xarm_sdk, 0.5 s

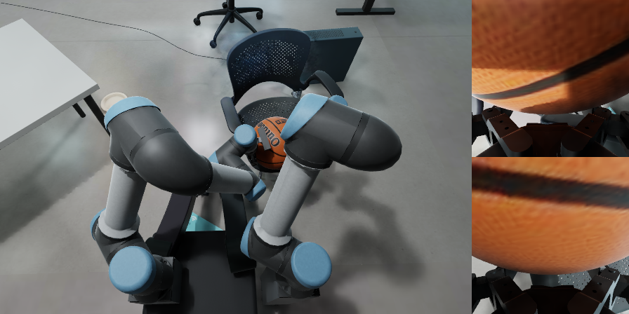R 569 -340 624, 17 26 -95, 93 28 24, 85. L 505 -115 622, 36 -12 -93, -91 -27 -31, 85. Camera -123 -32 1622, 51 -2 -86, -3 -100 0
right.set_servo_cartesian([568.9, -339.5, 623.8, 165.8, -11.5, 109.5])
right.set_gripper_position(849)
left.set_servo_cartesian([505.0, -115.0, 622.1, -161.3, -12.0, -77.2])
left.set_gripper_position(850)

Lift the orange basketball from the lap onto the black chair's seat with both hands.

right.set_servo_cartesian([595.5, -350.8, 609.6, 164.1, -11.8, 114.1])
left.set_servo_cartesian([519.6, -141.7, 610.2, -159.4, -13.3, -73.8])
